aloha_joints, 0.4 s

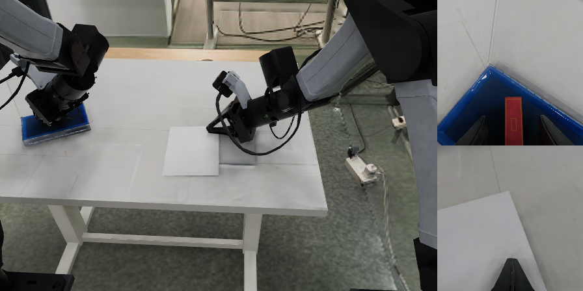R joints 26 126 67 13 -47 -28, 377 16 16, 10 87 -49, 97 -19 -14, 0. L joints -9 106 59 -25 -45 -65, 377 368 47, 33 66 -68, 89 -45 -1, 39. Camera -215 -28 515, 73 4 -68, 5 -100 0
[-0.162, 1.854, 1.030, -0.439, -0.783, -1.128, 0.40, 0.462, 2.198, 1.165, 0.232, -0.821, -0.483, 0.00]

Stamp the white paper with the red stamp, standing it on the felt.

[-0.160, 1.853, 1.025, -0.430, -0.770, -1.123, 0.39, 0.460, 2.208, 1.153, 0.228, -0.796, -0.484, 0.00]
